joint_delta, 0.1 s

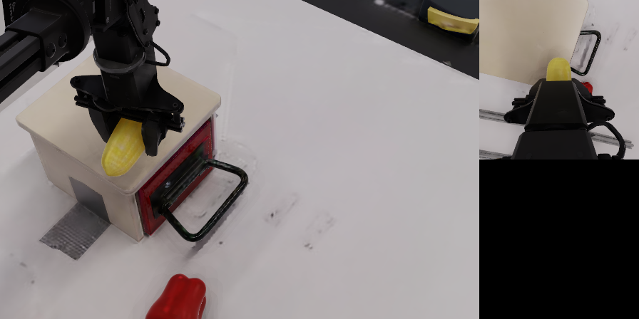R joints 22 6 11 0 71 1, 290 117 157, 0 -1 -100, 30 -95 1, 29. Camera 55 -185 615, 47 36 -80, 61 -79 0

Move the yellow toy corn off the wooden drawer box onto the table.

R464516476501499468488
